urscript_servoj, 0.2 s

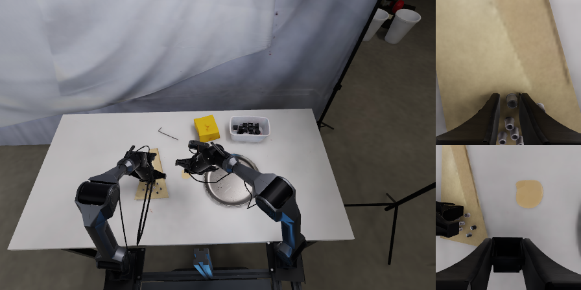R joints 49 112 -85 19 44 35, 326 51 135, 17 46 -87, -1 -89 -46, 26. L joints -12 112 -64 -2 46 3, 340 238 22, 2 -2 -100, -17 -99 1, 17. Camera -117 -44 1026, 53 -3 -85, -6 -100 0
servoj([0.8471, 1.9554, -1.4823, 0.3367, 0.7684, 0.6048]) # right
rq_move(189) # right
servoj([-0.2083, 1.9483, -1.1110, -0.0399, 0.8002, 0.0476]) # left
rq_move(212) # left

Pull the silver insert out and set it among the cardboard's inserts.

servoj([0.9068, 2.0170, -1.5484, 0.2541, 0.6877, 0.5045]) # right
rq_move(255) # right
servoj([-0.2024, 1.8747, -1.1049, -0.0266, 0.8578, 0.0356]) # left
rq_move(198) # left
